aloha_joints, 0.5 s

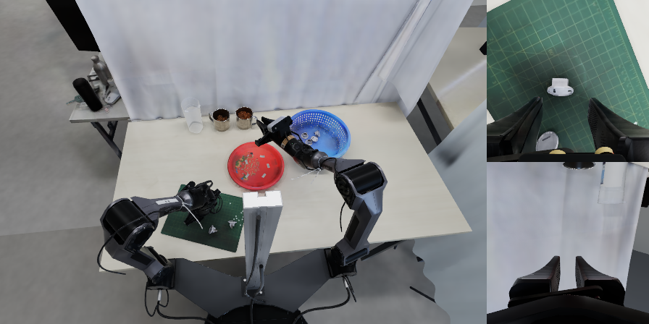R joints 19 104 -54 -22 -42 14, 468 -73 247, 82 56 -12, -56 82 -4, 18. L joints -46 91 -39 21 43 -106, 202 169 62, 18 16 -97, 71 -70 1, 49. Camera -161 35 972, 53 -3 -85, -6 -100 0
[-0.802, 1.593, -0.672, 0.362, 0.748, -1.852, 0.49, 0.332, 1.823, -0.950, -0.391, -0.725, 0.240, 0.18]

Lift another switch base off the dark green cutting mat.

[-0.810, 1.604, -0.666, 0.376, 0.756, -1.851, 0.50, 0.340, 1.823, -0.950, -0.398, -0.737, 0.250, 0.19]
